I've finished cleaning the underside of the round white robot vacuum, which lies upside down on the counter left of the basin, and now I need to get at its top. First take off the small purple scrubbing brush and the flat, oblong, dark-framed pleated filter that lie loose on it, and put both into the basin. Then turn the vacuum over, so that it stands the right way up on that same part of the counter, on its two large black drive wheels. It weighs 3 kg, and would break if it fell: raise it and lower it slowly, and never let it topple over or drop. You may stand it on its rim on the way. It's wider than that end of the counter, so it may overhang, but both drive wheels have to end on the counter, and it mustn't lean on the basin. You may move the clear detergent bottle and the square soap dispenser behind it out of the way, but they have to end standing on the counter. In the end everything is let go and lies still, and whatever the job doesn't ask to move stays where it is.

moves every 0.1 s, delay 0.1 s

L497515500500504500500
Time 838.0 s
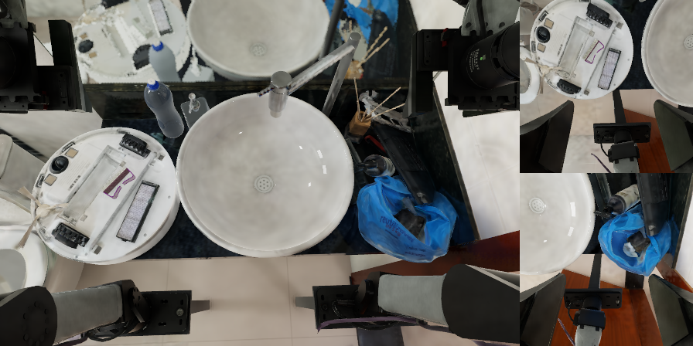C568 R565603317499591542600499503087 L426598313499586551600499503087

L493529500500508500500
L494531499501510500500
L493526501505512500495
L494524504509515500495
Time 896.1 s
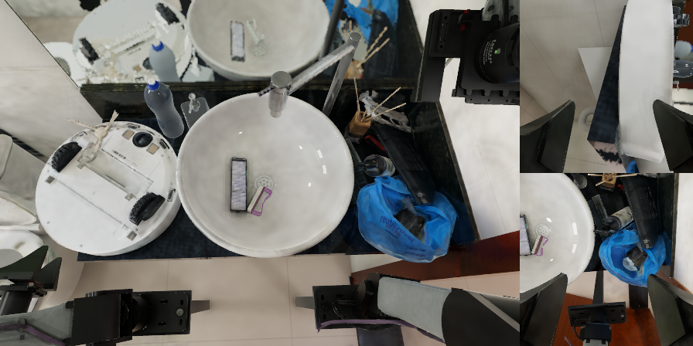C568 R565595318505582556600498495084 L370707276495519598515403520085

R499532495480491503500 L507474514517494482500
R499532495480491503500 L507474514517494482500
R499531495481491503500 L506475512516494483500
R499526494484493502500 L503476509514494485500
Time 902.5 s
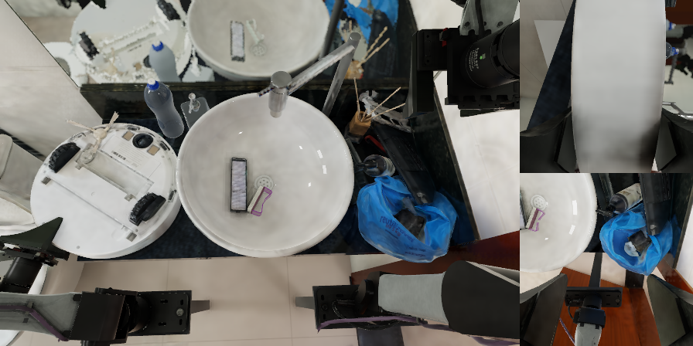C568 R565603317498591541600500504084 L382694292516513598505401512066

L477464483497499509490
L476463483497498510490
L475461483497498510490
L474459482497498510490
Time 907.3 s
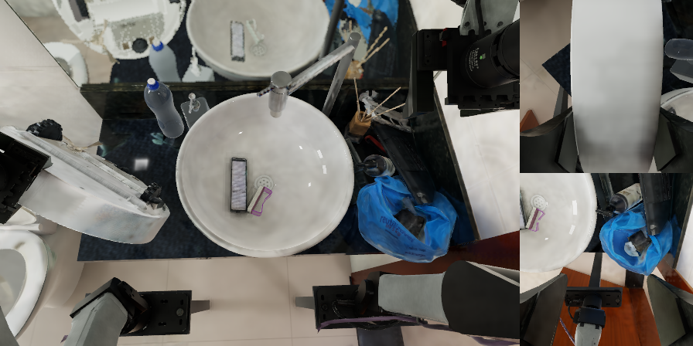C568 R565603317498591541600500504084 L403629297464580547551475582065

L483494520500494508490
L485494520500495508490
L485495518500495507490
L485496518499495507490
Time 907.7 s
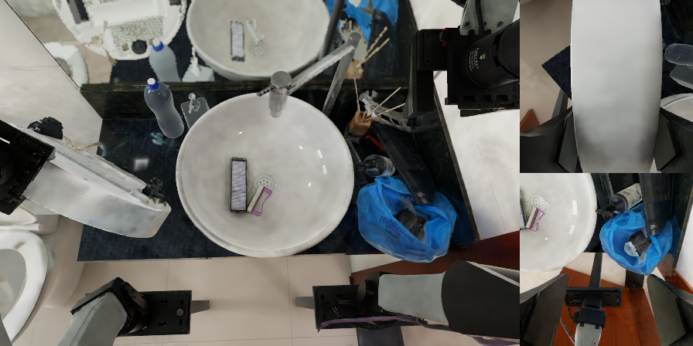C568 R565603317498591541600500504084 L404629300461581544550478584064

L486496518499495506490
L486496516499496506490
L486498513499497505490
L486499510500497505490
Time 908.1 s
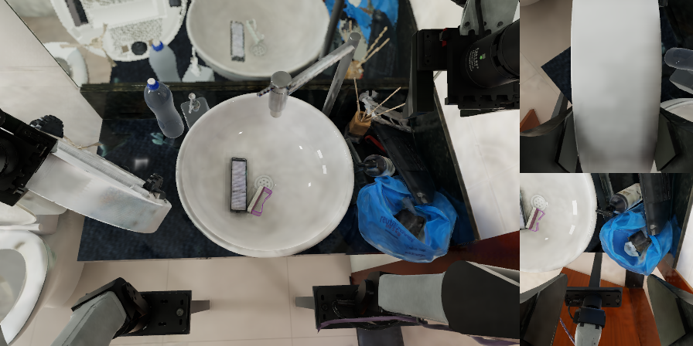C568 R565603317498591541600500504084 L404629302459581543548480585064

L486499509500498505490
L486499509500498505490
L487499509499498505490
L487499509499498504490
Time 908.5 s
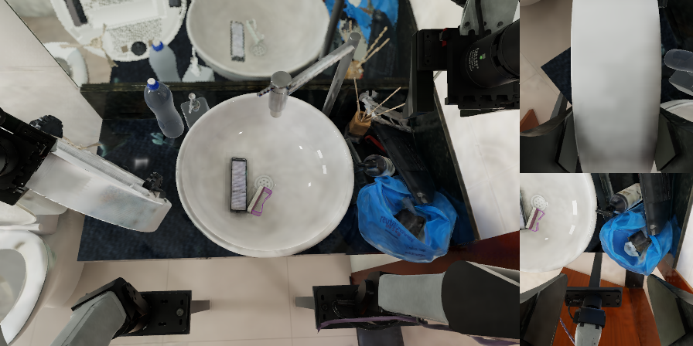C568 R565603317498591541600500504084 L403629303458580542548480586064

L489498506500499504490
L492500502500499503490
L497500497
L499500496
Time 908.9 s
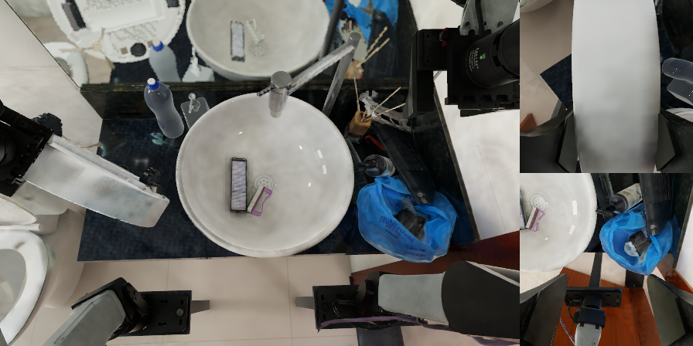C568 R565603317498591541600500504084 L401628306456579542547480586064

L499501496
L499501496
L499500497
L499500497
L499501497
L499501497
L500501497
L500501497
L500501497
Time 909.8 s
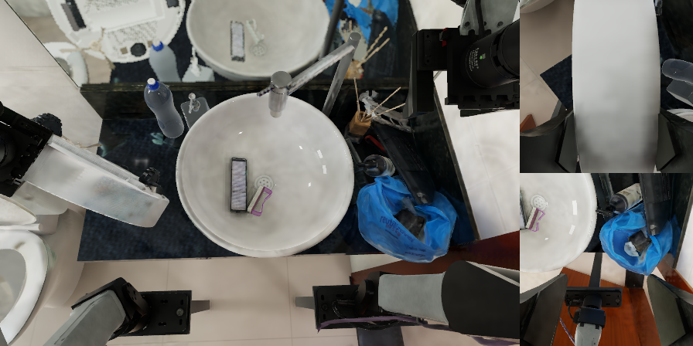C568 R565603317498591541600500504084 L401628306455579543547480586064

L500501497
L499501497498500500506
L497501497498499500500
L494501497499495499500
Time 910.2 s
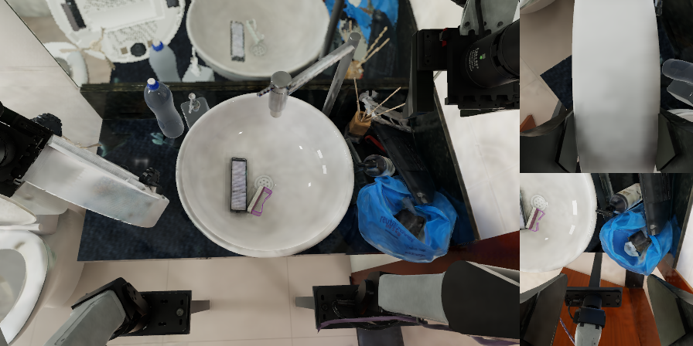C568 R565603317498591541600500504084 L401628306455578543547480586064

L491502497500492499500
L489503497501486499500
L487503498502481499500
L486504498502476500500
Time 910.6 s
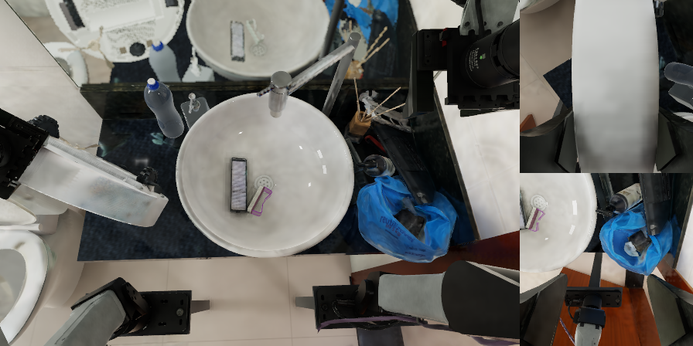C568 R565603317498591541600500504084 L399629305452578540542480589065

L487505499502472501500
L491505499502470499500
L495506499502470496500
L500506499501471492506
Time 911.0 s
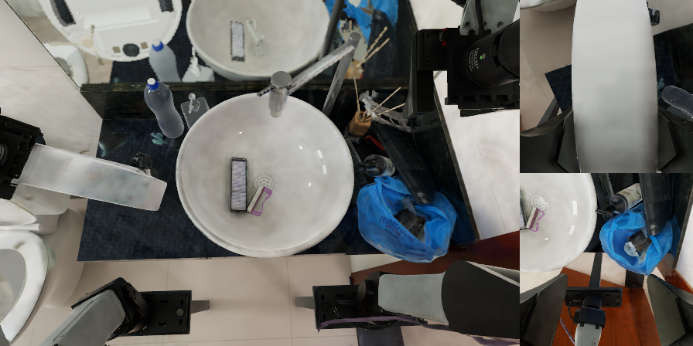C568 R565603317498591541600500504084 L395629304443576531524480595065

L505506498501471487500
L512506498502473484500
L517507498503474482500
L521506499505477478500
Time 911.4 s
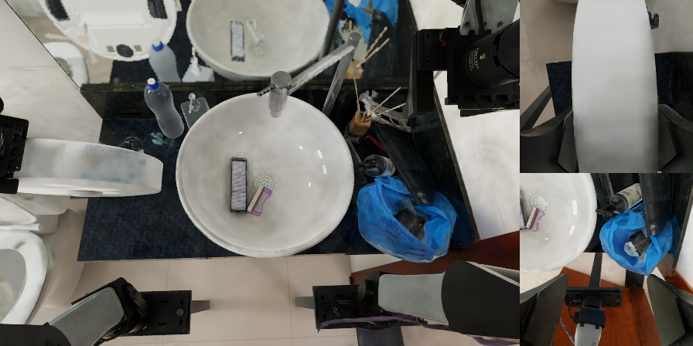C568 R565603317498591541600500504084 L393629303440579516500480598065

L523506501507480475500
L525505504509482472500
L527505506511484470500
L531503511512485468500
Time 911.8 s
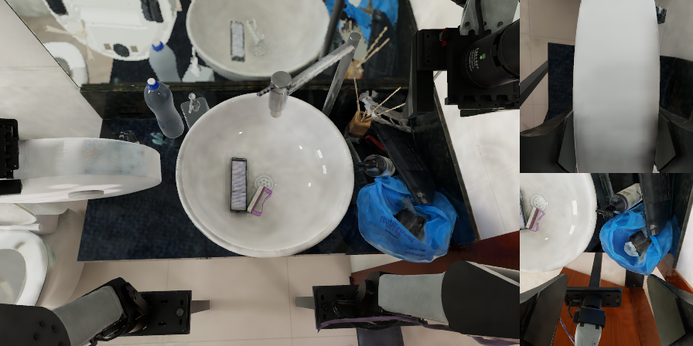C568 R565603317498591541600500504084 L393630300448585507480480596065

L535502515513487466500
L538500521515487464500
L540499525516487464500
L539498529516486463500
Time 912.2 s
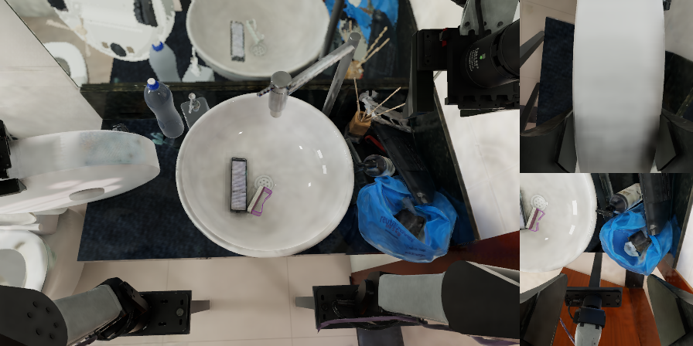C568 R565603317498591541600500504084 L394630300461592507465479591065

L538497532516485463500
L534497534516483462500
L531496535517482462500
L528495535517481463500
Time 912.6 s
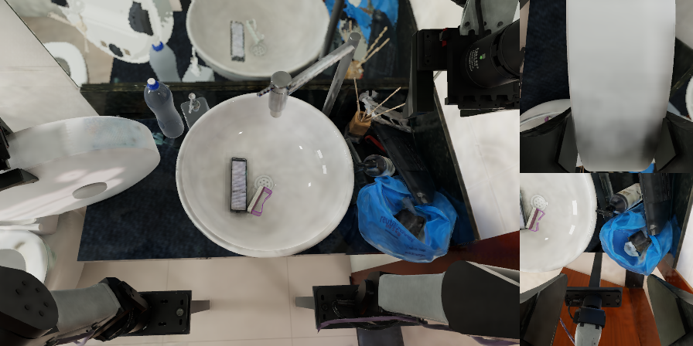C568 R565603317498591541600500504084 L397631304480597512453480586065

L525494536517481463500
L522494535516480465500
L519493534514481468500
L517492530512483474500
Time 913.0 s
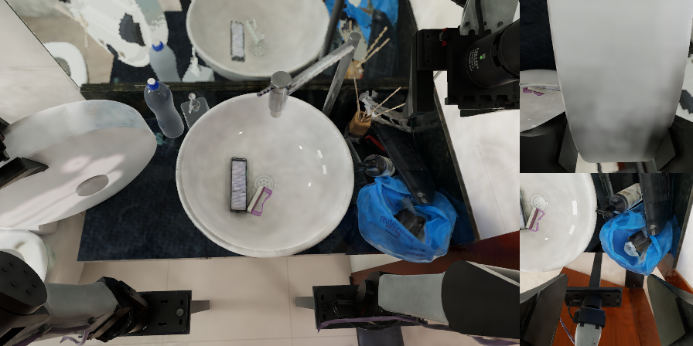C568 R565603317498591541600500504084 L399631309500598522437484576065

L514491527510484477500
L510491526510485479500
L508491524509485480500
L506490524509486481500
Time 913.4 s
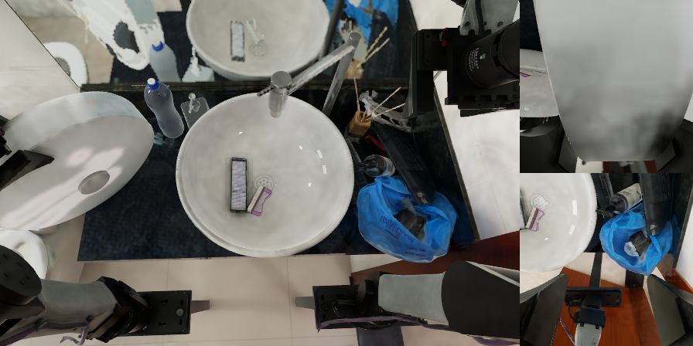C568 R565603317498591541600500504084 L400632312507597525430487571064

L504490524509486481500
L504490523509487482500
L505490522508489484500
L506490520507491486500
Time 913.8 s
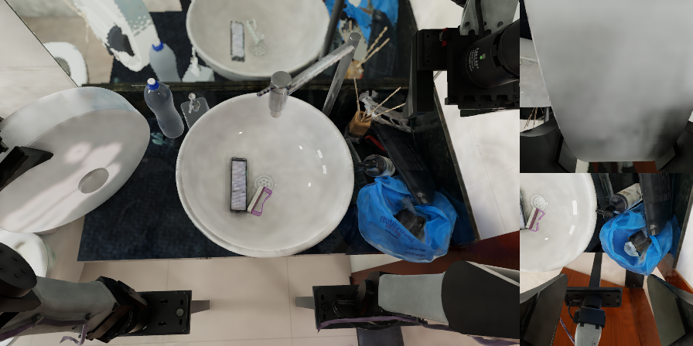C568 R565603317498591541600500504084 L398632313511595528425490565064

L508490520507492487500
L508490519507493487500
L508490519507493487500
L508489519507493488500
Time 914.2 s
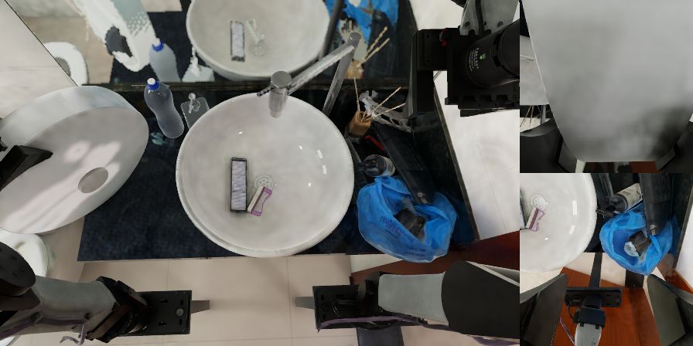C568 R565603317498591541600500504084 L398632313512595528424490564064

L509489517507493488500
L509489513506495490500
L508489512506496492500
L508489511506497493500
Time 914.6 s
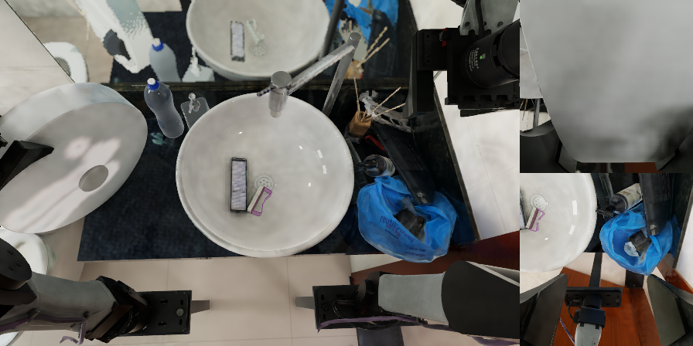C568 R565603317498591541600500504084 L398632316515594530420494560064

L509490509506498494500
L509490508506500495500
L508491507506501496500
L508491506506502496500
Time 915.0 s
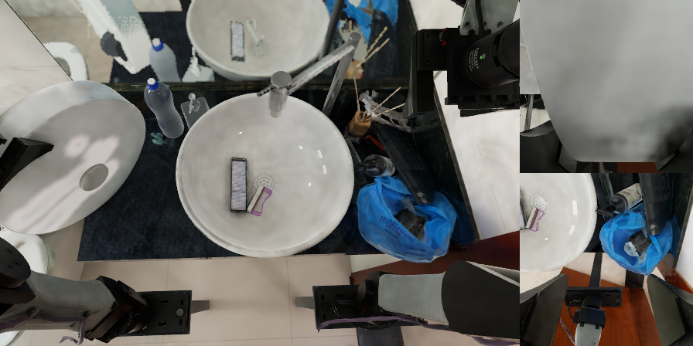C568 R565603317498591541600500504084 L398632316516594530418496557064

L507491506505502497500
L505492505505502498500
L504493503504502499500
L503494503503502500500
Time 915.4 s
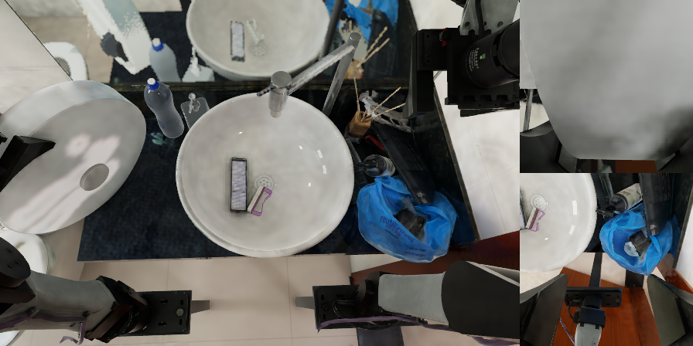C568 R565603317498591541600500504084 L399631317518593532418497557064

L503494503503502500500
L503494503503502500500
L501495502
L499497501
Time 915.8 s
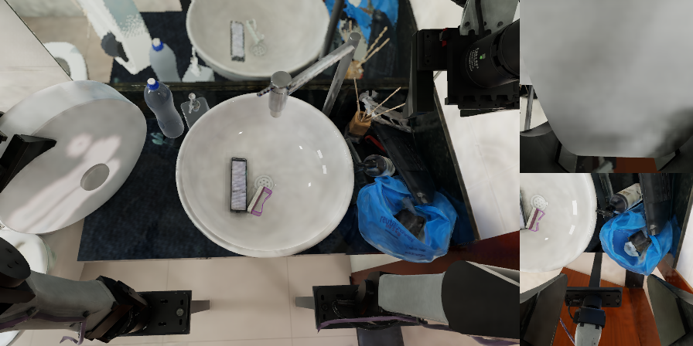C568 R565603317498591541600500504084 L400630317520592533418497558065

L499497501
L499497501
L499497501
L499497500
L498499500
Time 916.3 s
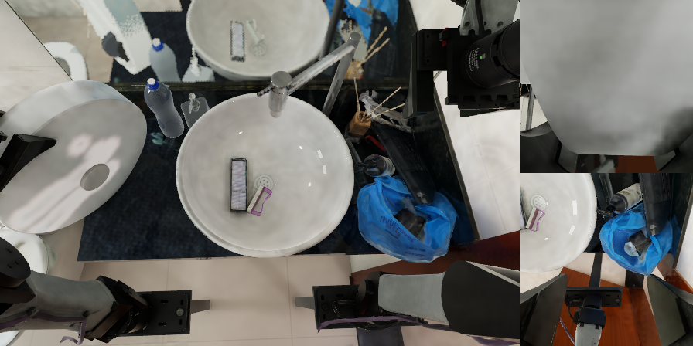C568 R565603317498591541600500504084 L400630318521591535419497559064

L497502498
L497502498
L497502498
L497502498
L497502498499499502523
L497502498499499502523
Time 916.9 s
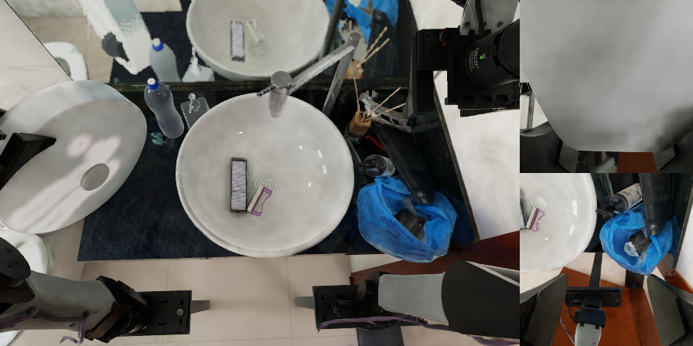C568 R565603317498591541600500504084 L400628318522591536419496559071

L496505497498499502516
L495512496495499501500
L495514496494499500500
L495514496494499500500
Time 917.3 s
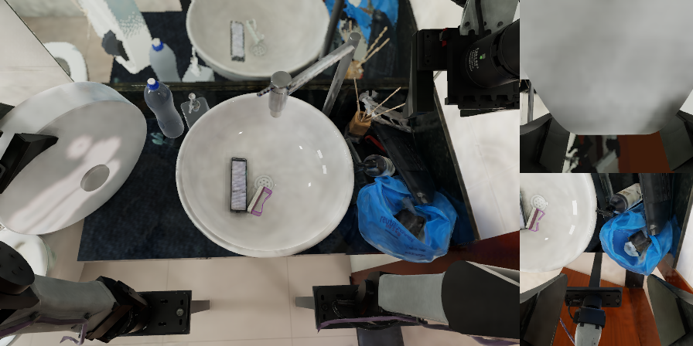C568 R565603317498591541600500504084 L401626319520590539419493559086

L497500497495497502500
L499486498496495503500
L503471502502494504500
L508460503507492503500
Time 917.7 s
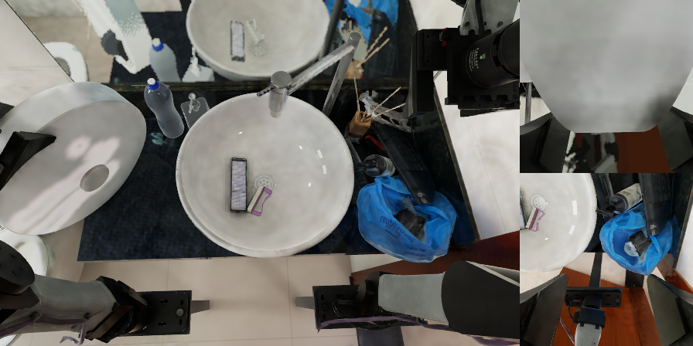C568 R565603317498591541600500504084 L400623320516590539418490557086

L512460501511491502500
L512457503515491502500
L509468504516514512500
L506483504514536521500
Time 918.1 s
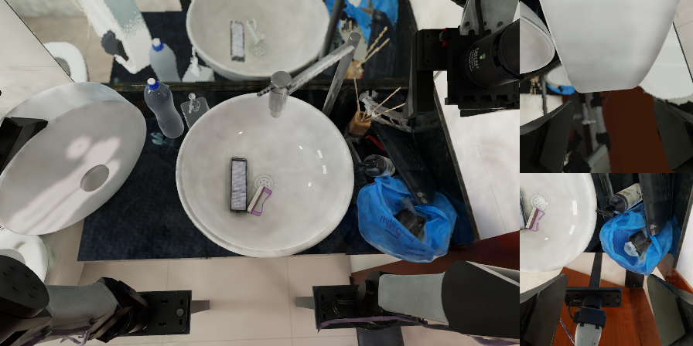C568 R565603317498591541600500504084 L402613320509587548416481551086

L504494504511553531500
L502496505511562537500
L503499503511566539500
L504500500510568540500
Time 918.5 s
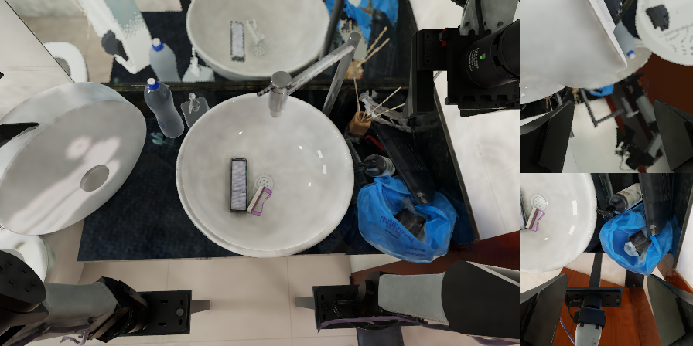C568 R565603317498591541600500504084 L402610321507585553455456577086

L506502498509570540500
L506502497508571541500
L505503495507570541500
L504504495507570541500
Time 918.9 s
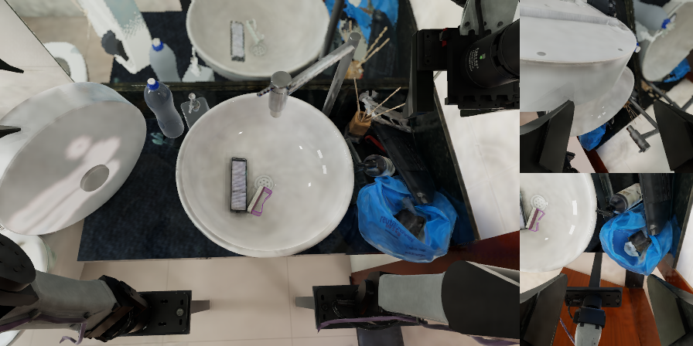C568 R565603317498591541600500504084 L402609322509583555539446574086

L502505495507569541500
L500505495506569542500
L498506496506568543500
L496505496506568544500
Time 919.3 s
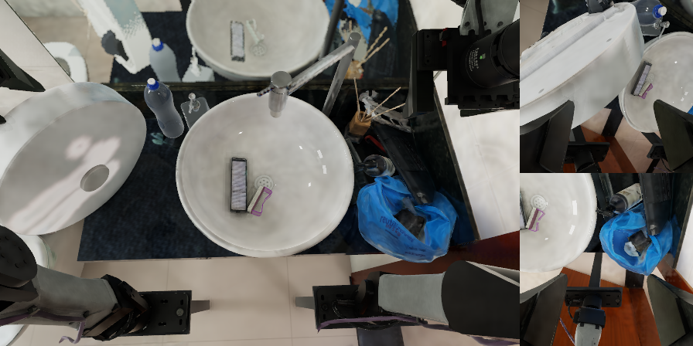C568 R565603317498591541600500504084 L404609322513582555588465532086

L494504496507567544500
L494502495508567545500
L496503493510550529500
L496502494512533512500
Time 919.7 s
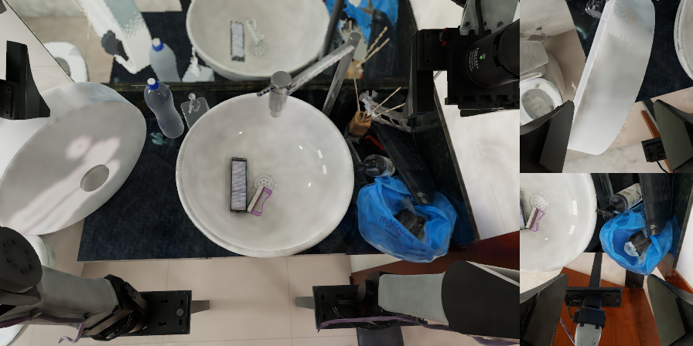C568 R565603317498591541600500504084 L403612322515584552595502469086

L497502498511520501500
L499504500512514492500
L504505502513512488500
L506503503511509488500
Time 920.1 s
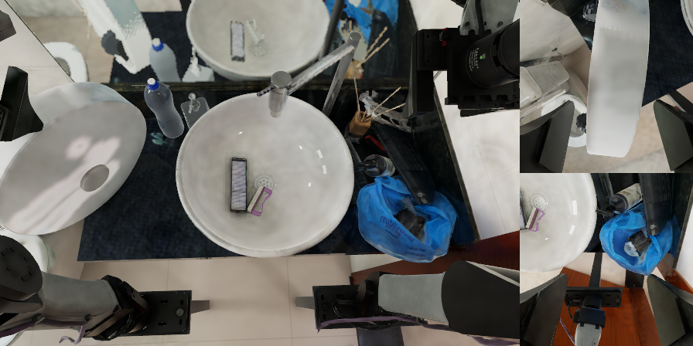C568 R565603317498591541600500504084 L401613320523581555587508451086

L506501504509507491500
L507499506506506494500
L505501504504504496500
L503502503503503496500
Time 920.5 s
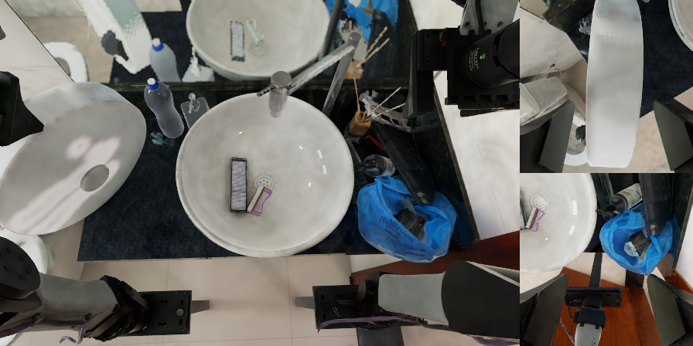C568 R565603317498591541600500504084 L402613320530575558585506448086

L503503502502502496500
L502504501501501497500
L501504501
L500503501
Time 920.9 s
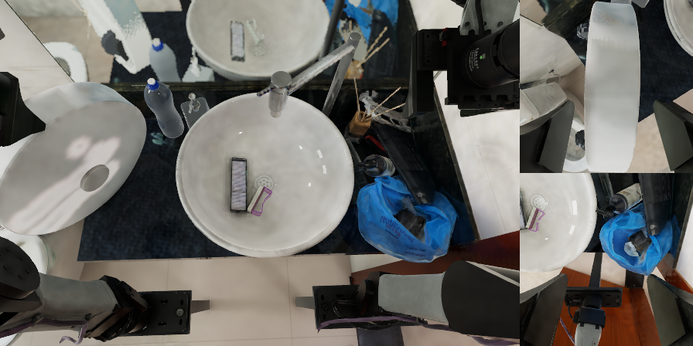C568 R565603317498591541600500504084 L403613321533573559584505446086

L499501501
L498501501
hold
hold
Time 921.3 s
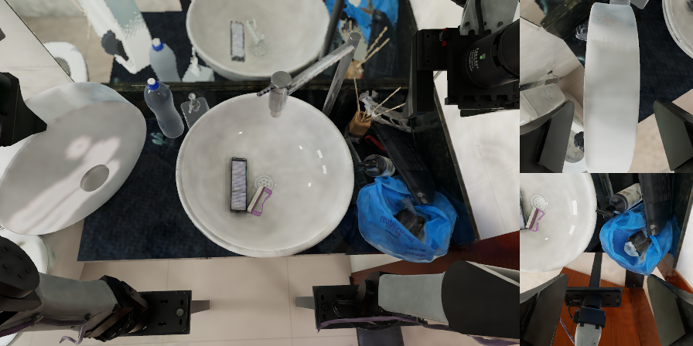C568 R565603317498591541600500504084 L403614321534573559584505446086

hold
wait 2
L498507497501502497500
L497513495503503494500
L497521495504505492500
